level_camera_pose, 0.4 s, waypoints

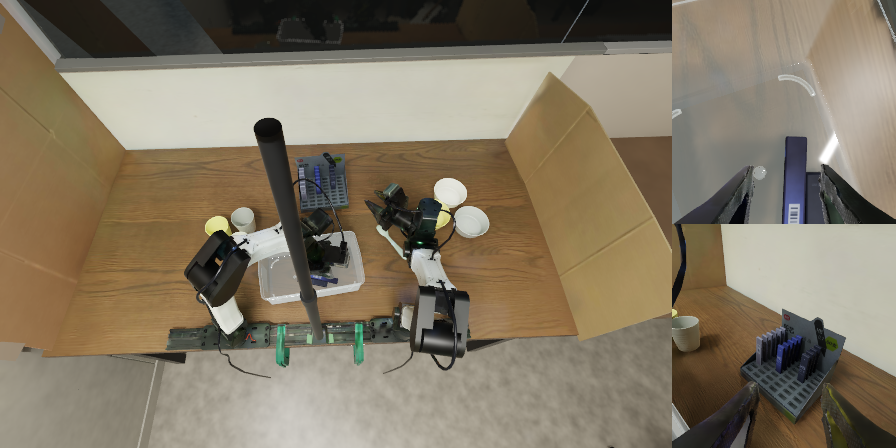R 107 774 510, -72 11 68, 67 -10 73, 39. L -17 948 350, 46 86 -19, -18 -12 -98, 42. Camera 1007, 0 88 48, 100 0 0
R527693377428511568567490573039 L496737338546586481482488402042

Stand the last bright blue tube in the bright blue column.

R527693376427510567566489574039 L495739336545587480482487402042
